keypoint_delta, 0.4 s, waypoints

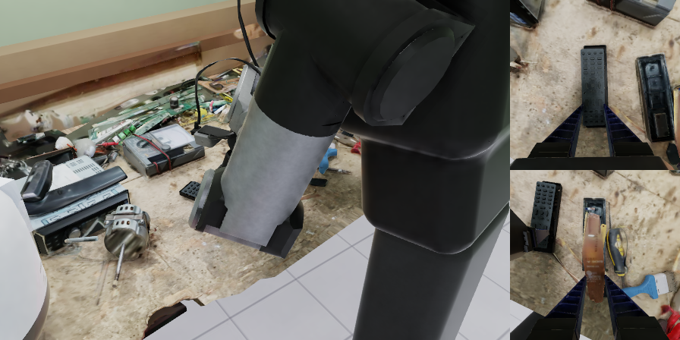R 86 575 827, -35 93 13, 35 0 94, 35. L -53 610 742, -32 93 19, 53 0 85, 41. Camera 637, 0 59 81, 100 0 0

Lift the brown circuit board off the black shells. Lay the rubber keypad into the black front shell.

R498499499512500533488500468 L502504503478499466521499536
